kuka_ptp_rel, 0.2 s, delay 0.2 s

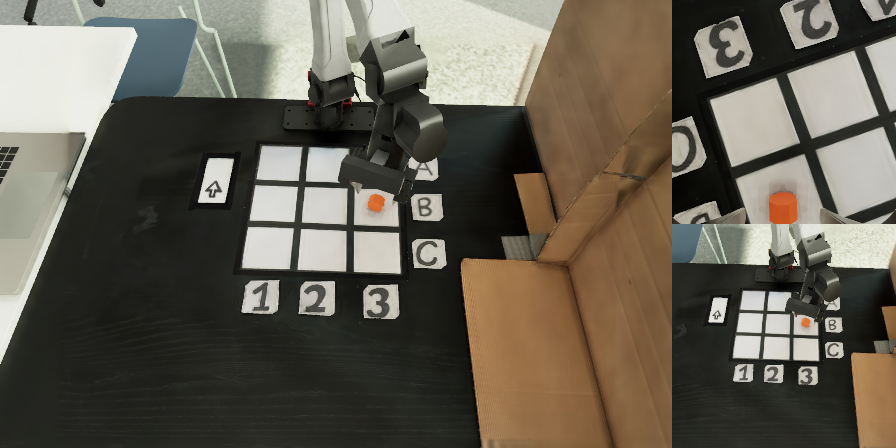R joints 26 81 52 -46 17 44, 238 94 64, 36 -15 -92, -35 -94 2, 64. Camera 679 21 699, -51 0 -86, -2 100 1

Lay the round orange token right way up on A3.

PTP_REL {A1 -3.26, A2 6.55, A3 5.64, A4 -5.64, A5 -5.08, A6 -2.99}
GRIP(63.4)
